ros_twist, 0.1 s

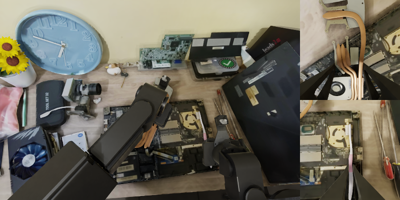R 426 -80 28, 50 1 -87, 2 -100 0, 9. L 529 98 39, 13 -8 -99, -50 -87 0, 67. Camera 316 155 585, 44 -9 -89, -7 -100 7

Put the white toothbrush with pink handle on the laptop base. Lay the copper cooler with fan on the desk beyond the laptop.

right_twist: {linear: {x: 0.001, y: -0.005, z: 0.003}, angular: {x: 0.00, y: 0.00, z: 0.00}}
right_gripper: {position: 0.000}
left_twist: {linear: {x: -0.007, y: -0.015, z: -0.007}, angular: {x: -0.10, y: 0.06, z: 0.05}}
left_gripper: {position: 0.027}
